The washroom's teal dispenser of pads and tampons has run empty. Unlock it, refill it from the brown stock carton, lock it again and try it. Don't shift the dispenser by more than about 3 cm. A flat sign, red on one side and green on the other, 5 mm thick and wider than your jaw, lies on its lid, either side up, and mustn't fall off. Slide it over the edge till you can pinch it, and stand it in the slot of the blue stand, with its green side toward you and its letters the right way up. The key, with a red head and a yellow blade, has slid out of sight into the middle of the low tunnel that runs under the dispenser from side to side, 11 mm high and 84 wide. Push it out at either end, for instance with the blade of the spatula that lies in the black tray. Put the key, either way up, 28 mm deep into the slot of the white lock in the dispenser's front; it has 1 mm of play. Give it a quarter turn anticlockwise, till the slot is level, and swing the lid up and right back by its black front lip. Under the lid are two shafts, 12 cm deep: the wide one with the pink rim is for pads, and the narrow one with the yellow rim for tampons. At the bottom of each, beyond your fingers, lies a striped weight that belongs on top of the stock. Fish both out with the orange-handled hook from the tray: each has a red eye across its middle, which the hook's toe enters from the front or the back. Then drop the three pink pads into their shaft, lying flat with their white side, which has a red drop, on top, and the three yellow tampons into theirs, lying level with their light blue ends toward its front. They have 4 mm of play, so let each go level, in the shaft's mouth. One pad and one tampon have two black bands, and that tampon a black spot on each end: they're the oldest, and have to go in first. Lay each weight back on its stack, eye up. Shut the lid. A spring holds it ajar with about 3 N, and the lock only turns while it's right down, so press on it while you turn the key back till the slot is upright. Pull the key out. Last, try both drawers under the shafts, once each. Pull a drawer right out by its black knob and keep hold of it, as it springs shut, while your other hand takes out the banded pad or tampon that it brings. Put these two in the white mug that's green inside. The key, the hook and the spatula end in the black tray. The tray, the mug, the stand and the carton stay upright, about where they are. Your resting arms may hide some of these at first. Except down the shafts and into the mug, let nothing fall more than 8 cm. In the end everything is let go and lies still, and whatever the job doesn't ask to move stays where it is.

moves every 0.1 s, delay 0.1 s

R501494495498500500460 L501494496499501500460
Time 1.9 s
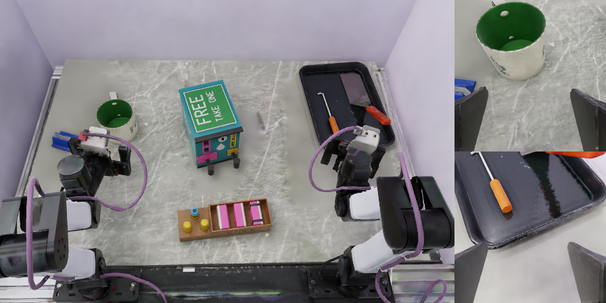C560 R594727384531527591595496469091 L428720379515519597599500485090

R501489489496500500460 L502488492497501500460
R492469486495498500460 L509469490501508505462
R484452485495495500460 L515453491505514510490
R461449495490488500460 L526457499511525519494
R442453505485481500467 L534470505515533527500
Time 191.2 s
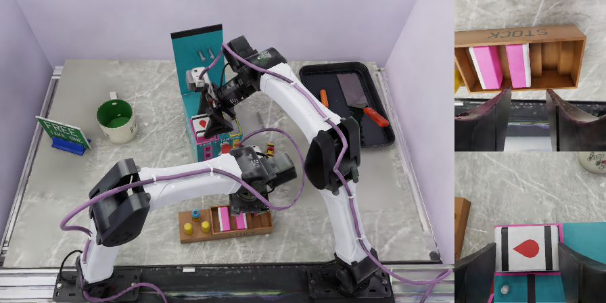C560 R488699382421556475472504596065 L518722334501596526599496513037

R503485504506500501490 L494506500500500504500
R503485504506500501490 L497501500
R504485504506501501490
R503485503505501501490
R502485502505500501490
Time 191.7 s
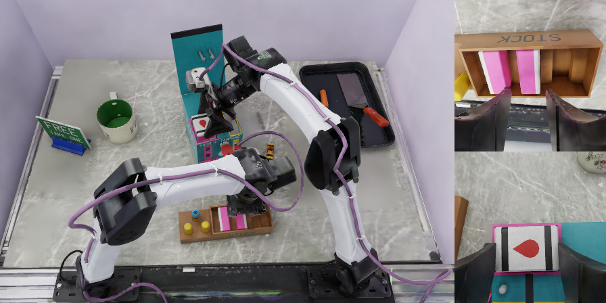C560 R489699382421557476471502596065 L516724334496596527599501513037

R501489501503500501490
R500496501
hold
R501504499
R501503499
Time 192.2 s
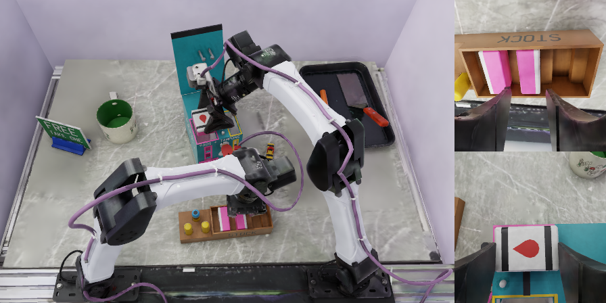C560 R489694383421557478471497596065 L516724334496596527599501513037

R501503499
R501503499
R500503500
R500502500
R500502500
R500502501
R500502501
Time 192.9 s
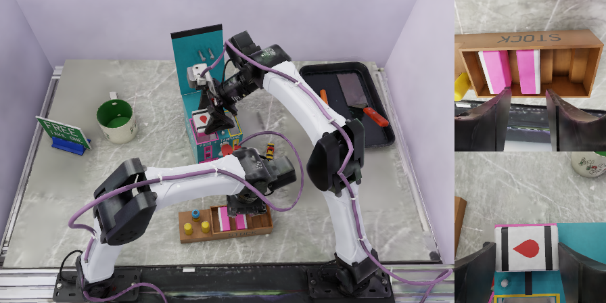C560 R489694382421557478472497596065 L516724334496596527599501513037

R500502501
R499502501
R500502501
R500502501
R500503501
R499503500
R499503500
R499503500
R499505500 L502502501
R499507500500500499490 L503505502501500498500
R499509499500500498490 L503512503
R499511498499501497490 L502518503
R499511498 L503519503
R500511499 L504519504
R500509500 L504519504501499499500
R500508500 L503519504
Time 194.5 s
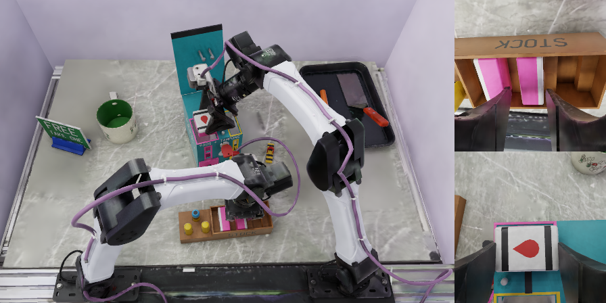C560 R489695383421558478472498596065 L515730333496596526599501512037

R499510500 L502517503
R498512501500500499490 L500516502500499501500
R499513501 L500513502
R498513501 L501510503
R499512500 L500509503
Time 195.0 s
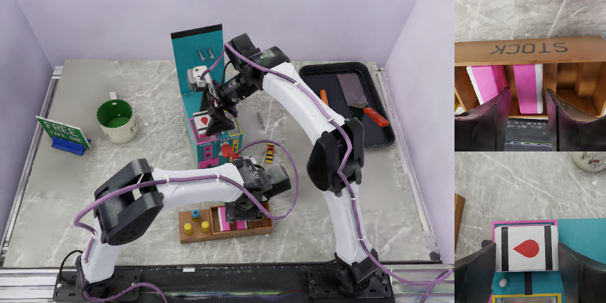C560 R489698383422558478472499596065 L516733334497596527599499512037

R500509499 L500509502
R500505499 L499509502
R501504500 L499508502
L499504502
L500501502
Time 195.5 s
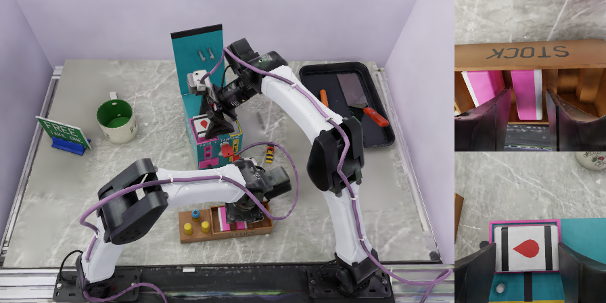C560 R489701383422558477472500596065 L516735334496596526599501512037

L500499502
hold
hold
R501499500501501499514
R501499500501501499514
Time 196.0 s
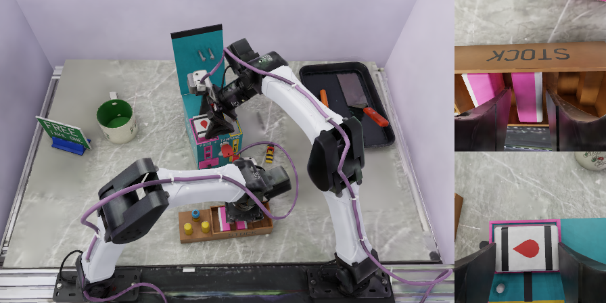C560 R489701383421558478472499596065 L516735334496596526599501513037

R501499500501501499513 L500499501500499500463
R501499498 L500499501500499500463
R503495496 L500499500500500501476
R506491496497500499500 L500499500500500501476
R511480497497500499500 L500496500500500501476
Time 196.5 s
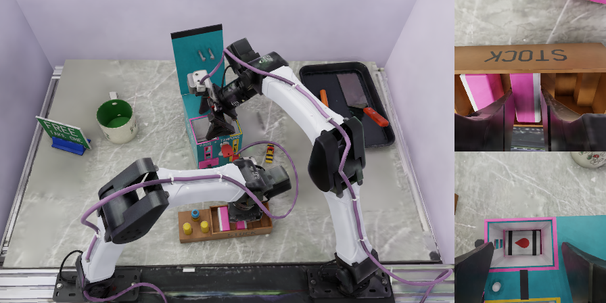C560 R489701384422559480473497596077 L516735334496596526599500513025

R515468498497500500500 L499493500
R513468500 L499486499
R510477503 L499478499
R507494501496499500500 L499468498
R503505499495498500500 L500460497500500500490
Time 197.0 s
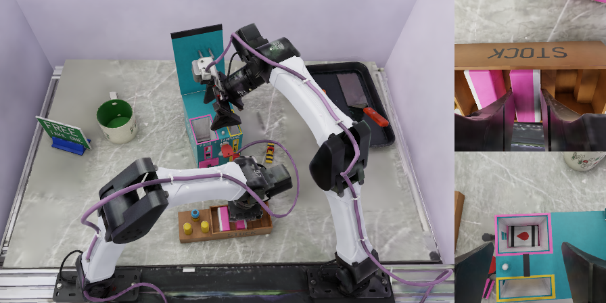C560 R493689384421559482474494596077 L516733334495596526599502513025

R500511498494498500500 L500448491496497490490
R499510500495499501500 L500438486492494479490
R499507501496499502500 L493426479487490460490
R499506500496499502500 L487416476482486445490
R512500493493501503510 L492413487482487433490
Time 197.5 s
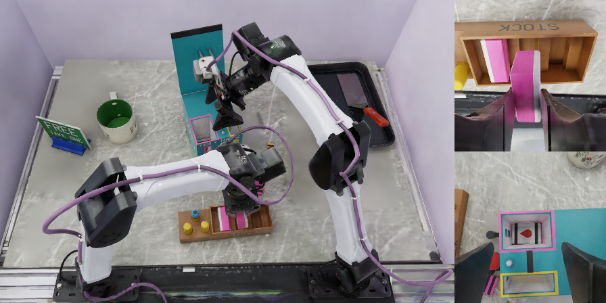C560 R494689383422560481474497596077 L513717332510598520597486520025

R525494486490503504510 L507410501484490425490
R546483475485507505508 L528418524491497425490
R560461470485511509500 L540425539496503428490
R568446463484514513500 L552436550501508437490
R570446459482516515500 L556443554505511444490
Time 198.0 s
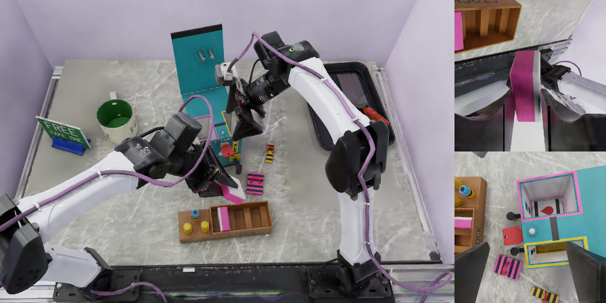C560 R509691378422559480484512598087 L509695340572567517556429544025

R567460458478518516500 L556456551507513455490
R562474460475520516500 L552464546508513464490
R545485468478516513500 L538464533508510473490
R529489476484512511500 L527462521509508479490
R509489485491505509500 L513463506509507485490
